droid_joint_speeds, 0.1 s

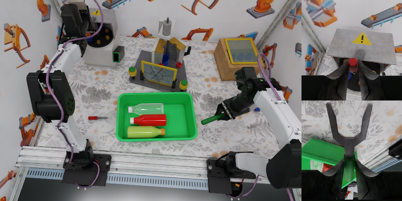R joints 4 72 57 -70 -4 69, 196 -250 131, 8 7 -99, -91 -41 -10, 20. L joints 5 104 87 11 -2 0, 578 354 288, 98 10 -14, 10 -99 0, 17. Camera -131 35 850, 47 1 -88, 5 -100 1

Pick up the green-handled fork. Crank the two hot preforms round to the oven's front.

[0.39, 0.05, 0.30, 0.16, -0.04, 0.27, 0.95, -0.07, 0.02, -0.01, 0.01, -0.07, -0.01, 0.97]
